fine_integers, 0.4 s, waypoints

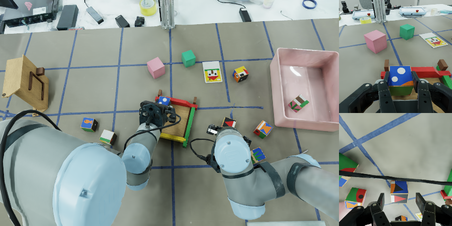R 420 -205 73, 46 -20 -87, 41 91 0, 65. L 551 26 65, 83 -23 -50, -27 -96 0, 45. Camera 177 -20 801, 41 3 -91, -2 -100 -4
42004,-20471,7297,5470,25681,-1444,6470,55093,2601,6546,25880,-3554,14857,4529

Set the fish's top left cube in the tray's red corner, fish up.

41962,-20446,7284,5561,25608,-1424,6493,55098,2597,6088,25818,-3476,14955,477
